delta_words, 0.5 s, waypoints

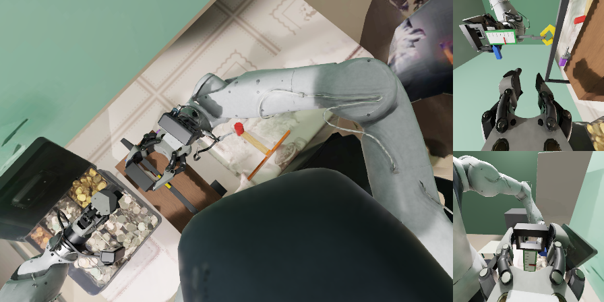R -168 625 49, -61 -26 -75, -78 -1 63, 66. L -277 786 12, 69 -10 71, 6 100 7, 26. Camera 1054, 0 99 16, 100 0 0

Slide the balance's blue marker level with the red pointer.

R left 1 up 3 away 2 tipleft 1 close 41 L close 1
